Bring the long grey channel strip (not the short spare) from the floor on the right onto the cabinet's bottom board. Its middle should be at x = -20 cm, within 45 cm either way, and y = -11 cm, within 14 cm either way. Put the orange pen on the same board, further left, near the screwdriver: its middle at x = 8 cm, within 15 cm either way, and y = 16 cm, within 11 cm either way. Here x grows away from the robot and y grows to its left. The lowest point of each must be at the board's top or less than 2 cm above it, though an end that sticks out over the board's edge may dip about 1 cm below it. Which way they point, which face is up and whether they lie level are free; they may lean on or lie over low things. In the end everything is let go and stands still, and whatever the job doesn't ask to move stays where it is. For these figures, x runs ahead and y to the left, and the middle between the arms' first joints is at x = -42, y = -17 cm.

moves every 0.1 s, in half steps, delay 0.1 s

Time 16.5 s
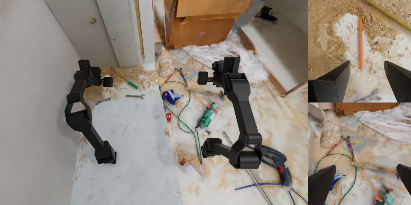C562 R577651368505569572599503490086 L410691390507587548599497490046

R621554454485550511500
R619554446485552511500
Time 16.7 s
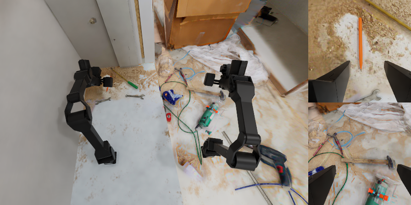C562 R587655364513572568597505477086 L410691390507587548599498490046

R615554438485554513500
R614554432485554513500
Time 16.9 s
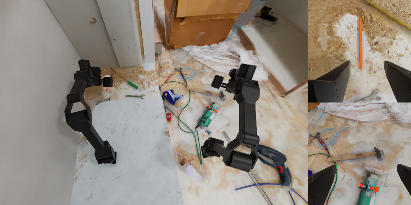C562 R601661357523577559589508455086 L410691390507587549599498490046

R610554424487556515500
R605554417487556517500
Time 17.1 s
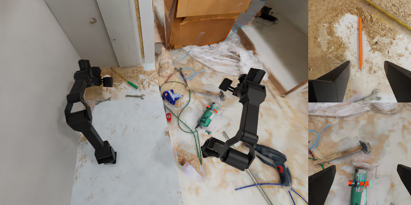C562 R610665352528580553581509442086 L410691390507587549599498490046

R597550409489558517500
R591548405491558518500
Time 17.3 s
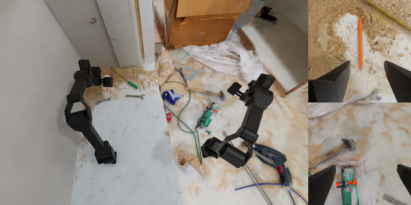C562 R623671341534585540563511423086 L410691390507587549599498490046

R584548398491560520500
R580546394493560520500
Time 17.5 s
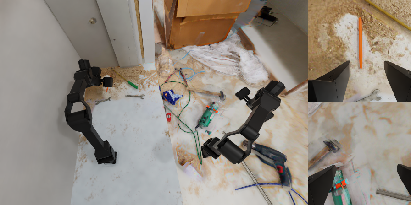C562 R632676331536588530545512412086 L410691390507587549599498490046

R570544390495560520494
R564544385495560520494
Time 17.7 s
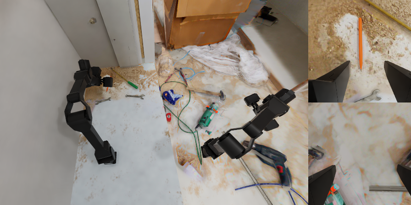C562 R639680320535591521525512404084 L410691390507587549599498490046

R556544381497560520494
R553540379499560518500
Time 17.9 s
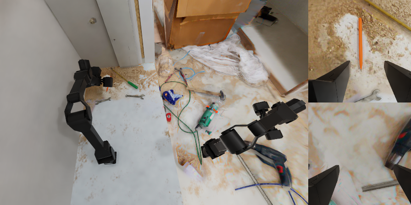C562 R645685308532594512503512401080 L410691390507587549599498490046

R543542374499560520495
R537544374501560520500
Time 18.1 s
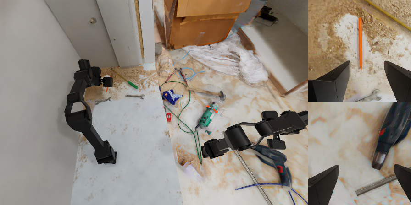C562 R648688299529596507487511402077 L410691390507587549599498490046

R525544371501558518495
R519544369503558518500
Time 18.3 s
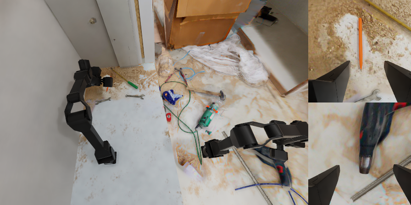C562 R652693286523597502466509406074 L410691390507587549599498490046

R511546368503558516500
R505548368505556516500
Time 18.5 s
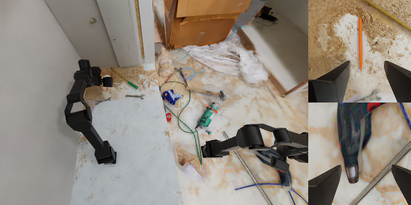C562 R654699270515599498443507418070 L410691390507587549599498490046

R493552371505554516500
R487552375507552516500
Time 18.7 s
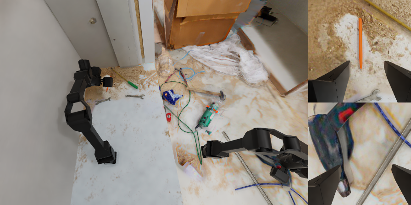C562 R653703260510599498431505427070 L410691390507587549599498490046

R480548391505546514500
R479544405505540510500
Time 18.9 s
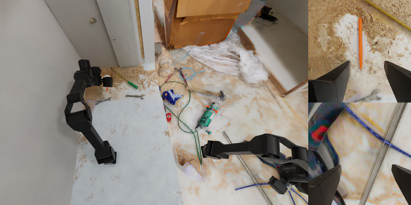C562 R651709245503600499417502444070 L410691390507587549599498490046

R482534429504530508500
R483528447504522506500
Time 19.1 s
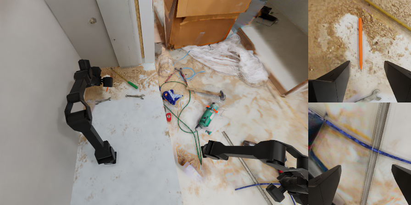C562 R649713237500600500411500454070 L410691390507587549599498490046

R490518463502516504500
R492514472502512502500
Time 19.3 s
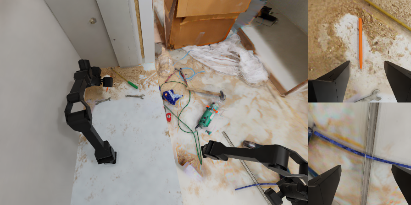C562 R648715234498600502409499459070 L410691390507587549599498490046

R497506486500506500500
R498502496
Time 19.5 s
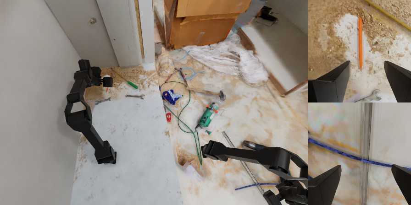C562 R647716232497600502407498462070 L410691390507587549599498490046

hold
hold
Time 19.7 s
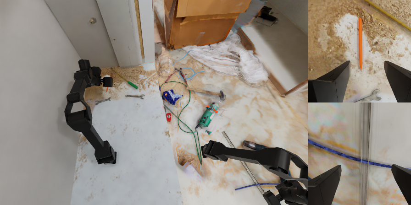C562 R647716232498600502408498462070 L410691390507587549599498490046

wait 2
R503508488
R505520478
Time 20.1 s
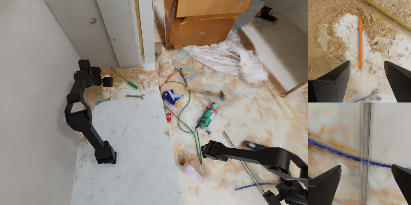C562 R647716232498600502408498462070 L410691390507587549599498490046

R510538464500502500491
R512552459500504500491
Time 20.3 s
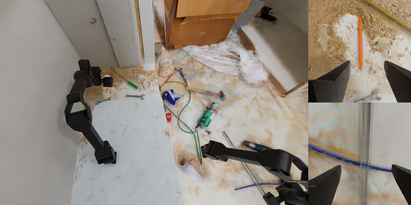C562 R648719229498600502407498462068 L410691390507587549599498490046

R510558470500502500481
R507558486500502500491
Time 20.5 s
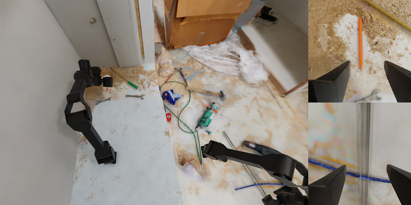C562 R649726225498600502407499464055 L410691390507587549599498490046

R502548498500500500488
R500540500
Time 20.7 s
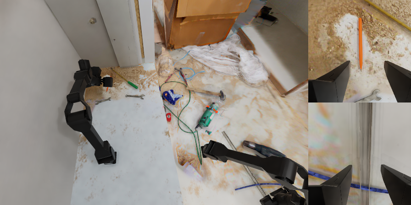C562 R649730224498600502407498464044 L410691390507587549599498490046

R500526500500500500495
R498518500
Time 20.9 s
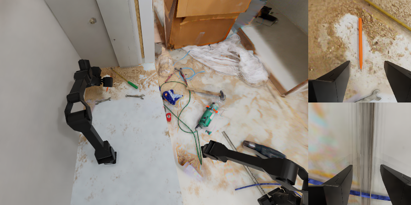C562 R649734224498600502407499464041 L410691390507587549599498490046

R500508500500500500460
R500506500500500500460
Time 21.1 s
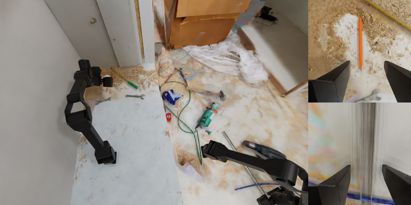C562 R649735225498600502407499464036 L410691390507587549599498490046

R500502500500500500471
R498502500500500502484
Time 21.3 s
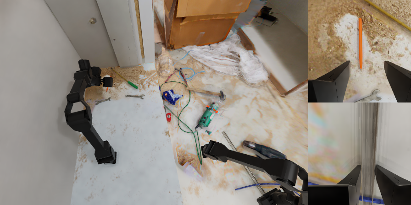C562 R650735225498600502407499464015 L410691390507587549599498490046

R498502502500500502485
R500502500500500500485
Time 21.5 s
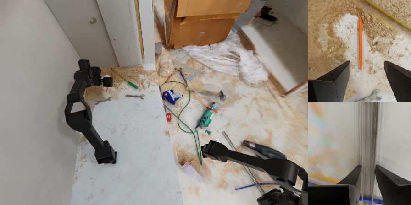C562 R650735225498600502407499464015 L410691390507587549599498490046

hold
hold
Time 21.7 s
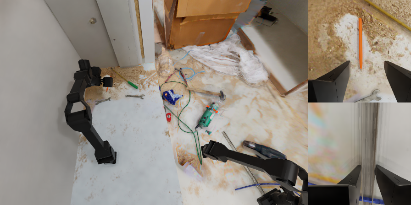C562 R649735225498600502407499464015 L410691390507587549599498490046

R498494500
R500486500
R498470500
R502452498
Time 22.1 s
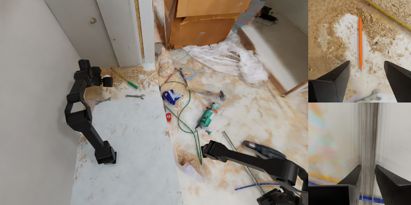C562 R649734225498600502407498464015 L410691390507587549599498490046

R504428498500492498490
R504414498500486498490
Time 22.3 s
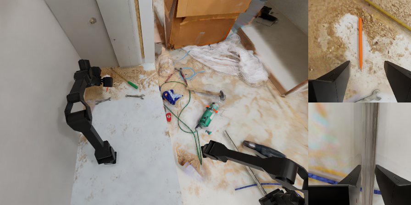C562 R649729225497600502407498463015 L410691390507587549599498490046

R504416500500486498490
R502424498498488500490
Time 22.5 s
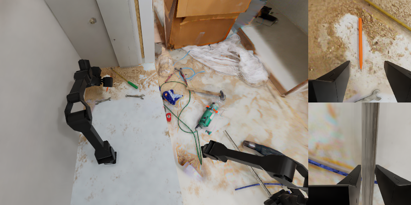C562 R649720224497600502409498459015 L410691390507587549599498490046

R502446498500492500490
R502464498
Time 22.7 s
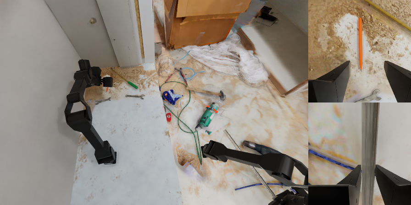C562 R649714224497600503410498456015 L410691390507587549599498490046

R502484500
R502492500
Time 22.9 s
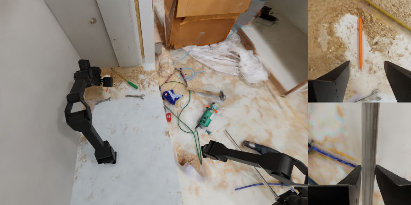C562 R649711224497600503411498454015 L410691390507587549599498490046

R502496498
R502496498
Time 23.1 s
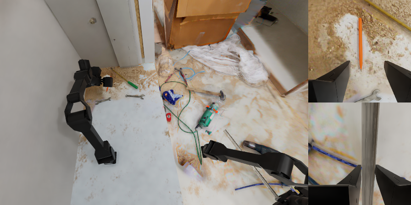C562 R649711224497600502411499454015 L410691390507587549599498490046

R502496498
hold
R502496498
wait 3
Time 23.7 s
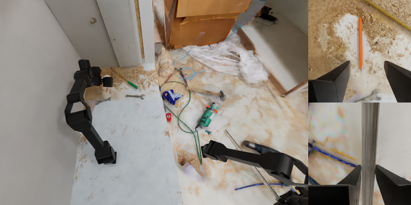C562 R650710224497600502411499454015 L410691390507587549599498490046

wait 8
R501498514
R506494528500498500490
R510492543500496500490
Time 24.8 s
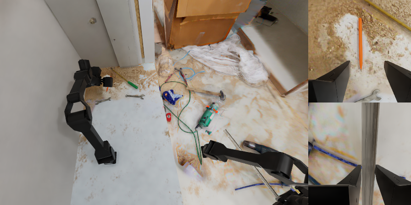C562 R650710226497600502411499454015 L410691390507587549599498490046

R510490547500496500490
R510484571500494500490
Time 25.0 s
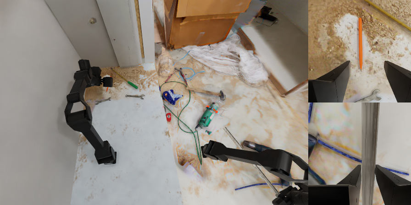C562 R651709231497600502412499452015 L410691390507587549599498490046

R511478591500490500490
R508474617500486500490
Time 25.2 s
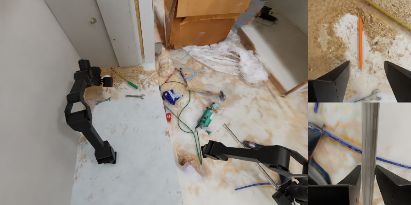C562 R652707240497600502414498450015 L410691390507587549599498490046

R505470630500486500490
R497470636500482500490
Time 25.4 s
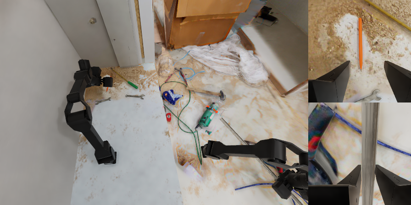C562 R653704249497600502416498446015 L410691390507587549599498490046

R491470638500480500490
R481472637500478500490
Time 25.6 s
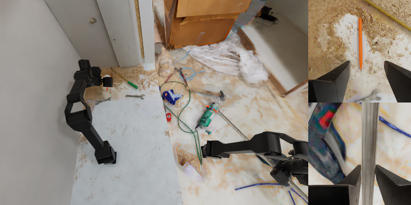C562 R652701263497600501419498441015 L410691390507587549599498490046

R475474639500476500490
R463480636500472500490
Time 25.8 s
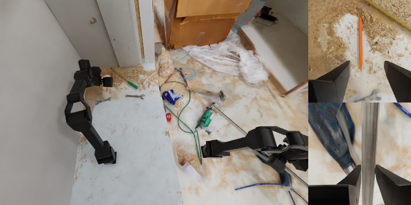C562 R650698277497600501424498435015 L410691390507587549599498490046

R455482634500468500490
R443490629500466500490
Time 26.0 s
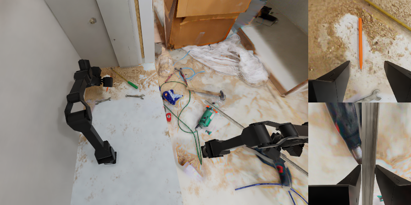C562 R645695294497600500434498425015 L410691390507587549599498490046

R437494627500464500490
R425498622500460500490
